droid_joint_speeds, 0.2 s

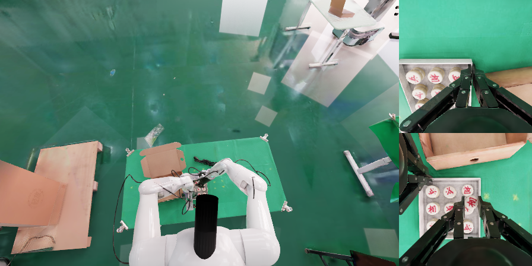R joints 90 -76 -70 59 -104 -64 35, 392 23 52, 2 42 -91, 100 0 2, 24. L joints -96 81 96 -79 115 76 16, 300 74 19, -3 1 -100, 0 100 1, 2. Camera 55 0 1442, 48 -2 -88, -7 -100 -2

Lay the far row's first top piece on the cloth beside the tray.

[0.01, 0.20, 0.07, -0.08, 0.15, -0.04, -0.28, 0.80, 0.00, 0.00, 0.00, 0.00, 0.00, 0.00, 0.00, 1.00]
